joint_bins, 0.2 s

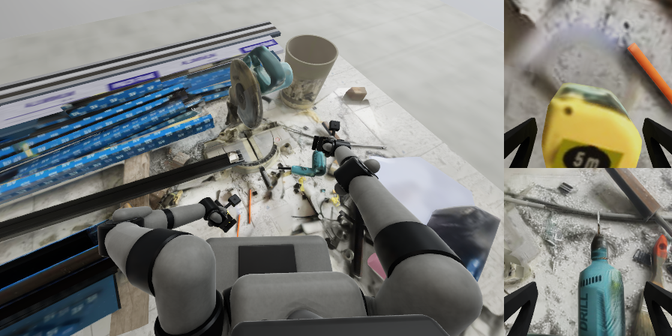R joints -53 4 -38 -3 57 13 -3, 623 -317 163, 65 -13 -75, -20 -98 0, 89. L joints -36 47 -83 -92 50 36 8, 300 170 31, 14 -14 -98, -74 -67 -1, 89. Camera 57 79 946, 48 -4 -88, -2 -100 3

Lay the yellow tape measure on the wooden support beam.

128 128 128 128 128 128 127 255 134 133 131 126 123 126 127 246
